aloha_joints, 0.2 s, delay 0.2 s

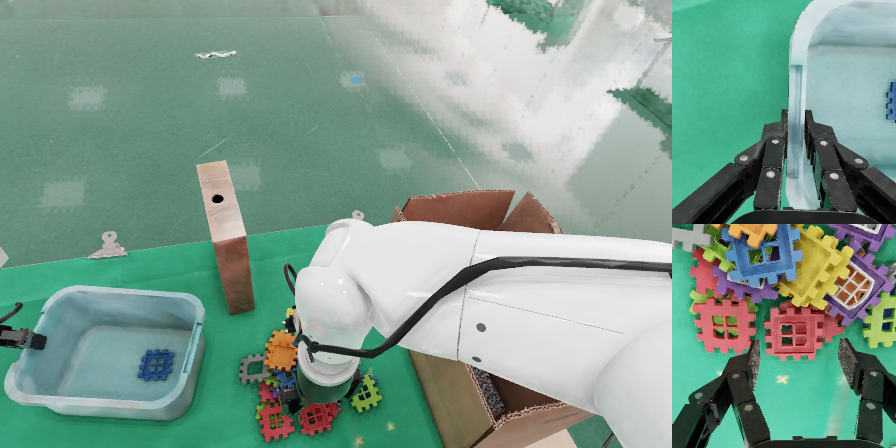R joints 95 -76 -96 64 -106 -72 140, 396 -135 48, 1 -1 -100, 6 -100 1, 64. L joints -94 63 65 -32 103 64 -75, 566 282 108, 28 -14 -95, -26 -96 7, 13. Camera 222 -55 745, 60 -22 -77, -23 -97 10
[-1.632, 1.095, 1.134, -0.563, 1.791, 1.116, -1.304, 0.14, 1.662, -1.319, -1.680, 1.110, -1.846, -1.262, 2.444, 0.65]

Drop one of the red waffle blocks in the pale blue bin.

[-1.632, 1.095, 1.134, -0.563, 1.791, 1.116, -1.304, 0.03, 1.596, -1.350, -1.690, 1.010, -1.866, -1.196, 2.394, 0.65]
